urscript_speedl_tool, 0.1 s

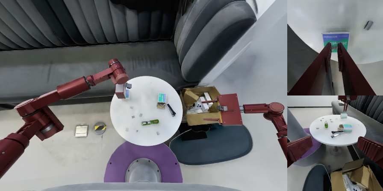R 353 697 178, -88 47 7, 8 -1 100, 92. L -126 753 324, 1 100 0, 2 0 -100, 11. Base. Head 0 69. Camera 824, 0 93 36, 100 0 0

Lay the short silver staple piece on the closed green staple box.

speedl(in_tool([0.000, 0.000, 0.000, 0.00, 0.00, 0.00]), a=5) # right
rq_move(0) # right
speedl(in_tool([0.002, 0.003, 0.023, 0.00, 0.00, 0.00]), a=5) # left
rq_move(239) # left
set_base([0.000, 0.000, 0.00])
set_head([0.00, 0.00])
